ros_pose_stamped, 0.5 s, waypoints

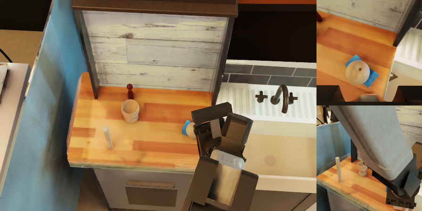R 300 -42 23, 66 23 -71, 33 -94 0, 25. Camera -128 63 1017, 48 3 -88, 5 -100 0
pose: {position: {x: 0.3000, y: -0.0416, z: 0.0232}, orientation: {x: -0.911, y: -0.157, z: -0.375, w: 0.063}}
gripper: {position: 0.0248}

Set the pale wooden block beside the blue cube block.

pose: {position: {x: 0.2991, y: -0.0413, z: 0.0176}, orientation: {x: -0.912, y: -0.157, z: -0.373, w: 0.064}}
gripper: {position: 0.0138}
